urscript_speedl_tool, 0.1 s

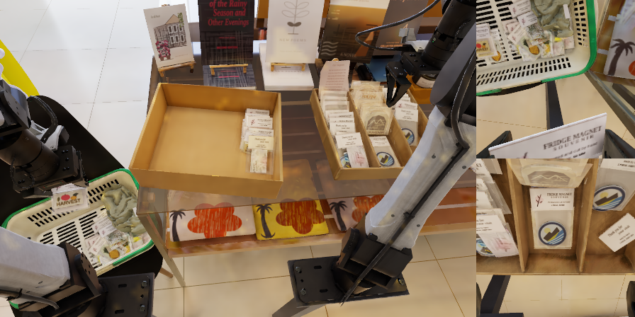R 383 404 437, 1 99 -12, 100 0 9, 97. L -327 533 285, 4 99 9, 94 -7 33, 59. Camera 572, 4 82 56, 100 -4 0

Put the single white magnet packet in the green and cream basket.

speedl(in_tool([0.000, 0.000, 0.000, 0.00, 0.00, 0.00]), a=5) # right
rq_move(1) # right
speedl(in_tool([-0.009, -0.083, 0.118, -0.02, -0.01, -0.11]), a=5) # left
rq_move(115) # left
